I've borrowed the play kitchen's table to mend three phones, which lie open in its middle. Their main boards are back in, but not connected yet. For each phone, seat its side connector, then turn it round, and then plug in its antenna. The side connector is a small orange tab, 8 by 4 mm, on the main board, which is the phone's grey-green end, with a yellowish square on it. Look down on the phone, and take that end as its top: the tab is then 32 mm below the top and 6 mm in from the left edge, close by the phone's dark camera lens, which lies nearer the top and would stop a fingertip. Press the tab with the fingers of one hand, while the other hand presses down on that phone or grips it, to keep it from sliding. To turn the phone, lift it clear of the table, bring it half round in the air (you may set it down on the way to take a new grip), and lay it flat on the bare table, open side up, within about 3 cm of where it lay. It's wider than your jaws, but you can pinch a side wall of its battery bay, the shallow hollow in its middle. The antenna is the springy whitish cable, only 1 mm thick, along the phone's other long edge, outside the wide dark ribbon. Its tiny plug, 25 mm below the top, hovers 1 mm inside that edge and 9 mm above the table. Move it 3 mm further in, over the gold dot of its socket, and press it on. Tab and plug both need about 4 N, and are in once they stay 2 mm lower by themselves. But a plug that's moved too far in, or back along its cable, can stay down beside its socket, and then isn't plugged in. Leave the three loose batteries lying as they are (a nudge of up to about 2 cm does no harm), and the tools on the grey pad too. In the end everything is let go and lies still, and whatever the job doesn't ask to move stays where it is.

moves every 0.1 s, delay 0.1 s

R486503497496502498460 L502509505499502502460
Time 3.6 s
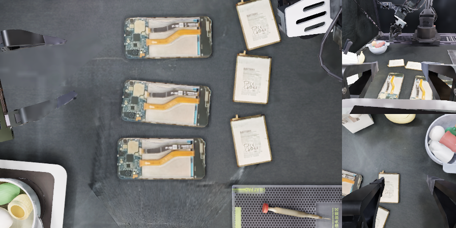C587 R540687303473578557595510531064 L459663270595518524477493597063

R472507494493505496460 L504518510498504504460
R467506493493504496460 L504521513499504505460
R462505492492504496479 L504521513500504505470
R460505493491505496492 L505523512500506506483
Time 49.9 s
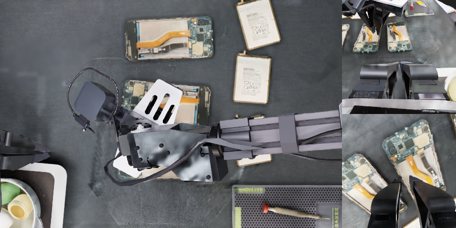C587 R486711252500599517545485588009 L443695239587549491511500599000

R501495496494482508500 L496505502
R502495498494483509500 L496505501
R501496500494484508500 L497505501
R502496501493485508500 L497505501
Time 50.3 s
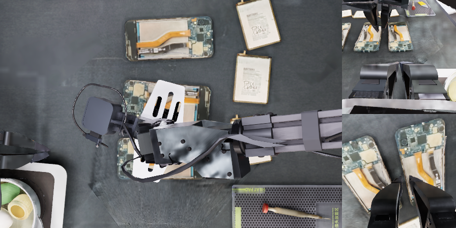C587 R487711250489599510523493597009 L443695240587549491510501600000

R501498502494488506500 L497505501
R500500502495491505500 L498503500
R499499502496495504500 L499502501
R498497502498499503500
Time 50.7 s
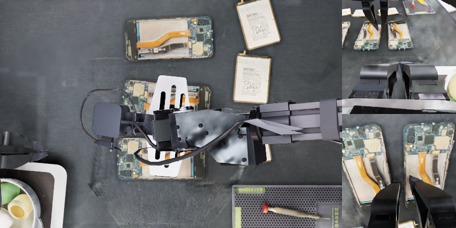C587 R489712250484599502509499600009 L442696240586550491510500599000

R496496503
R496496502
R496496502
R496496502
R497496503
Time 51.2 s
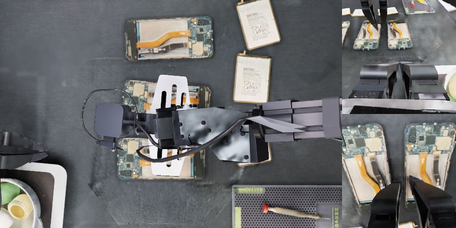C587 R488712250483599502509500600009 L442696240586550491511500599000

R498497502
R498498501
hold
hold
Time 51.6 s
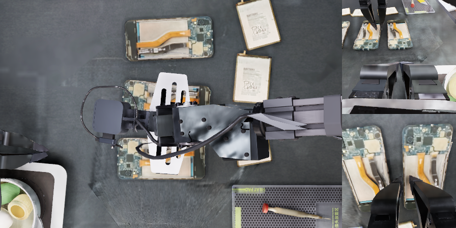C587 R488711251482598502510500600009 L442696240586550491511500599000

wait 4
R499502500
R499505500
R499507500
R500510500
R501513500
R502514500
